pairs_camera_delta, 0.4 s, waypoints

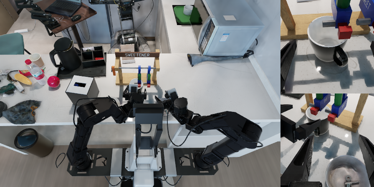R 112 9 839, -45 -56 69, 88 -39 26, 59. L -26 -23 933, 9 -64 76, 100 8 -6, 100. Camera 904, 1 -55 -84

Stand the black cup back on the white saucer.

R: grip=+1 | L: position x=-3 y=+7 z=+16 rotation rx=+0.2 ry=-1.1 rz=-1.0 grip=+1
